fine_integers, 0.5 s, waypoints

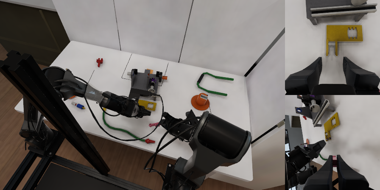R 195 -185 98, 39 69 -61, -16 -60 -79, 9. L 239 -41 56, 44 1 -90, 4 -100 1, 45. Camera -159 -195 799, 55 16 -82, 29 -96 0
19465,-18471,9770,-22110,4034,-3563,937,23926,-4053,5581,-30562,-624,-7115,4466

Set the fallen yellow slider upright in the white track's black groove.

19465,-18471,9770,-22127,4046,-3572,0,25310,-3715,3031,-30502,-795,-7131,4500
